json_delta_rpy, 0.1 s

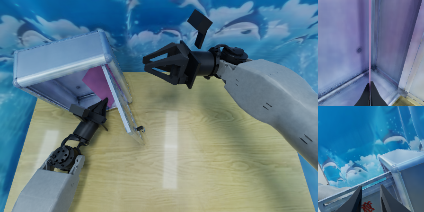R 607 17 284, -17 95 26, 90 26 -36, 23. L 612 190 66, 92 -38 -13, -38 -92 1, 1. Camera 414 -7 548, 34 1 -94, 0 -100 -2

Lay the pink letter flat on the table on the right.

{"right": {"grip": 0.27}, "left": {"grip": 0.00}}
